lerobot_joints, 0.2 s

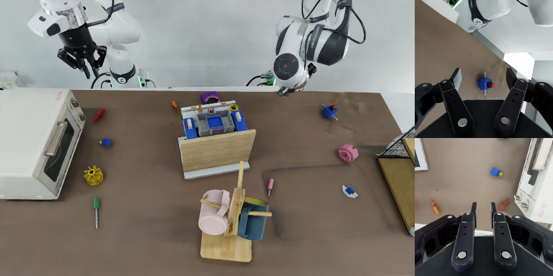R joints 0 -28 4 -121 2 94 -1, 404 -367 345, 0 0 -100, 12 -99 0, 22. L joints -38 -11 6 -130 12 74 122, 273 358 194, -56 47 -68, -28 66 69, 72. Camera 1031 -35 884, -58 3 -81, 1 100 2
{"right_j1.pos": 0.3, "right_j2.pos": -27.7, "right_j3.pos": 3.9, "right_j4.pos": -120.8, "right_j5.pos": 1.9, "right_j6.pos": 94.2, "right_j7.pos": -1.4, "right_grip.pos": 24, "left_j1.pos": -37.9, "left_j2.pos": -11.0, "left_j3.pos": 6.4, "left_j4.pos": -129.6, "left_j5.pos": 11.7, "left_j6.pos": 74.3, "left_j7.pos": 121.7, "left_grip.pos": 81}

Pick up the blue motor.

{"right_j1.pos": 0.3, "right_j2.pos": -27.7, "right_j3.pos": 3.9, "right_j4.pos": -120.8, "right_j5.pos": 1.9, "right_j6.pos": 94.2, "right_j7.pos": -1.4, "right_grip.pos": 25, "left_j1.pos": -29.6, "left_j2.pos": -20.0, "left_j3.pos": 15.7, "left_j4.pos": -137.1, "left_j5.pos": 3.7, "left_j6.pos": 78.9, "left_j7.pos": 119.7, "left_grip.pos": 81}
